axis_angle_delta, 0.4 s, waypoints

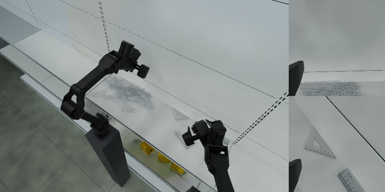R 283 -116 164, 66 58 -48, 75 -57 34, 86. L 347 300 269, 76 -3 -65, -3 -100 1, 86. Camera -205 -148 949, 48 36 -80, 60 -80 0

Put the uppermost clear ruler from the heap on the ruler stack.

right position: -4.7 3.5 -2.5; rotation: -0.11 -0.48 0.87 16.2
left gripper: 8.6
